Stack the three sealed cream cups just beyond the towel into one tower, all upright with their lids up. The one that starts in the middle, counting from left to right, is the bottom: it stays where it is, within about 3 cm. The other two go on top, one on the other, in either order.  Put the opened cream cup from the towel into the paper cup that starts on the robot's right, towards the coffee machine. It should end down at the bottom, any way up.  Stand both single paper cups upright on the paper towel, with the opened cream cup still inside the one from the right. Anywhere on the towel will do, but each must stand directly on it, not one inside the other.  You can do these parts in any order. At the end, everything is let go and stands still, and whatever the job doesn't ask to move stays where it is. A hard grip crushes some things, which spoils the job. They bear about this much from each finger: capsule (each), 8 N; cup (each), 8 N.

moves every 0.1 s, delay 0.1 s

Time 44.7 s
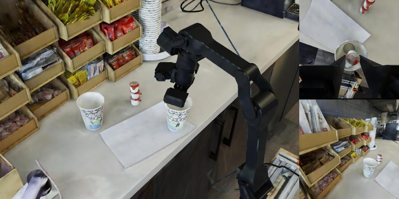C541 R521688462491599509532494595033

R500512499496500497500
R500512500497500497500
R500512500497500497500
R500512500496500497500
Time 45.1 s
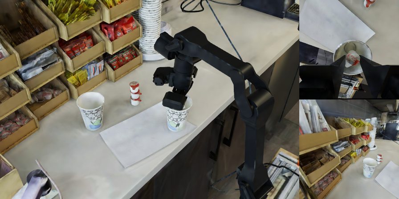C541 R521693461495600504532497595033

R500512500496500497500
R501512500497500497500
R501511499497500497500
R501511499497500497500
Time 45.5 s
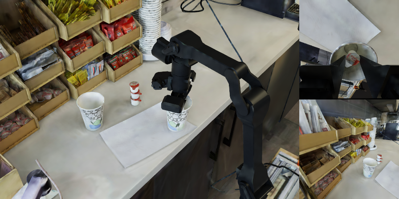C541 R521697461499600500532501595033

R500507500498500499505
R500502500499500500505
R500500500
hold
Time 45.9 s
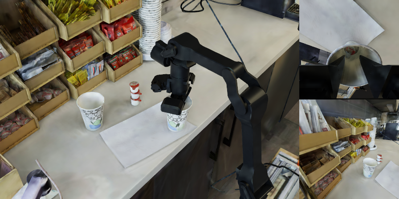C541 R521699461500600498532502595037

hold
hold
R500498499
R500495500501500500500
R499491500503500502500
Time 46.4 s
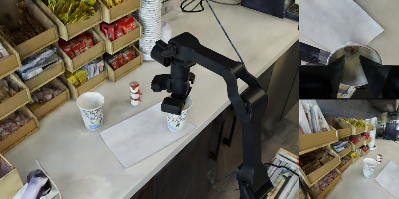C541 R521699461500600498532502595037

R499488501504500503500
R500488501504500503500
R500488500504500503500
R500488500504500503500
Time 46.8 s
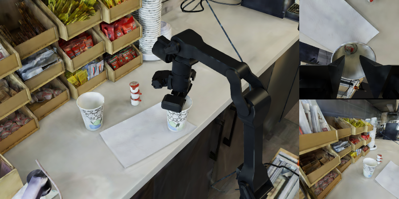C541 R521694461496600503532498595037

R500487500504500504500
R500487500503500503500
R500487500503500503500
R500488501504500503500
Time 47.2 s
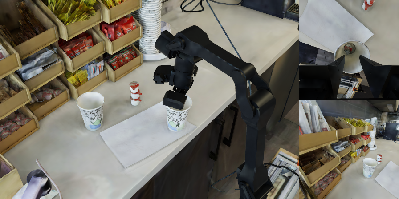C541 R521689461492599508532495595037

R500488500504500503500
R500488500504500503540
R500487501504500503540
R500487500503500503534
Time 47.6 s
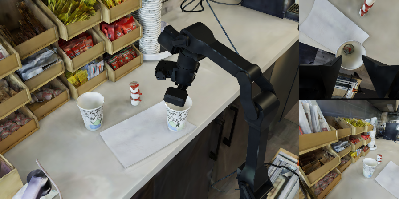C541 R521685461488599512532492594062

R500487500503500503513
R500488500503500503500
R500488501504500503500
R500488500504500503500
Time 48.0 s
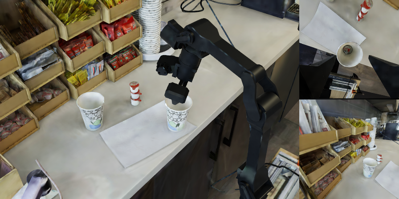C541 R520680462484597517533489594085

R500487500504500503500
R500492500502500502500
R499497500
hold
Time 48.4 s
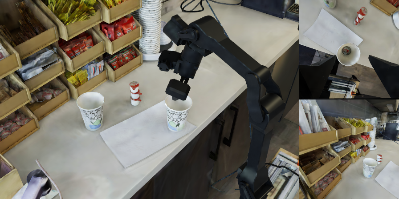C541 R520676462481596521533487593085

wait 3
R499500500
R496501503501500502500
R491503505502501503500
R485506507503501504500
R481508508504501506500
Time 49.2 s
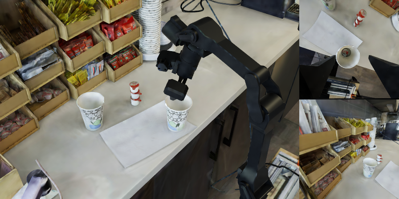C541 R517678463478595523534485593085

R477510510505501507500
R473510510505501508500
R470510509505501509500
R469512508505501510500
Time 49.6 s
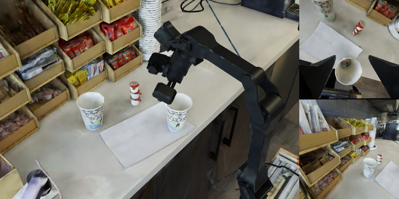C541 R507682467469590530537483591085

R467512507505501511500
R465511505505501512500
R465511503505501513500
R466511500505501513500
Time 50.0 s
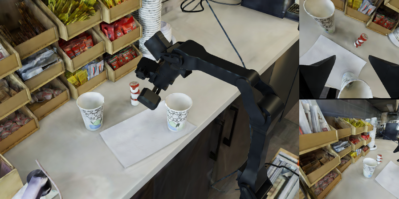C541 R493688469455582537541482589085

R467510499505501514500
R468508496504500514500
R470508493503500514500
R473507491503500514500
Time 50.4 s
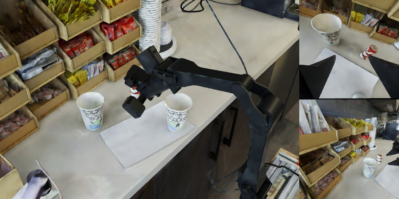C541 R481692467441570541545486588085

R475507489502499514500
R478505487502499514500
R481504487501499513500
R484503487501498512500
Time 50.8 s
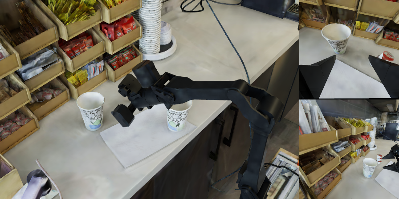C541 R473694463430558543546491588085

R487502487500498511500
R490502488500499510500
R492501489500499508500
R494500491500499506500
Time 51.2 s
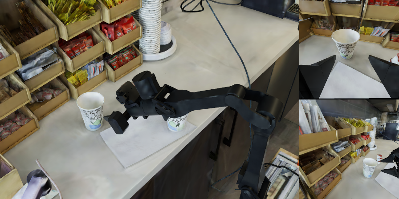C541 R467696457421546541545497589085

R496500494500499505500
R498500496500500503500
hold
hold
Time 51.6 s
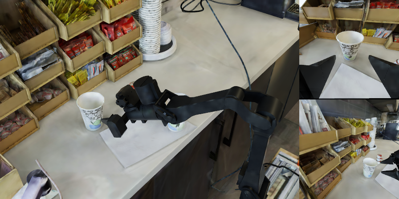C541 R466695456419542541545499589085

hold
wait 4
R491502504
R471508514
R457513520
